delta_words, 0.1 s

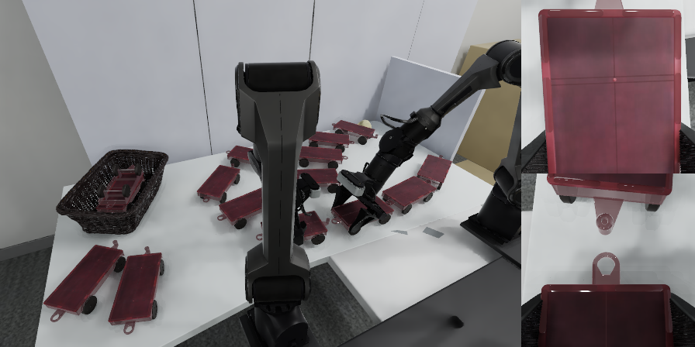R 221 534 542, -47 86 -21, -38 2 92, 74. L 77 528 491, 29 96 -1, 28 -10 -95, 74. Camera 569, 0 58 81, 100 0 0

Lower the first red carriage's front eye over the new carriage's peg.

R up 20 tipaway 0 close 12 L left 3 down 4 away 4 tipleft 1 close 12
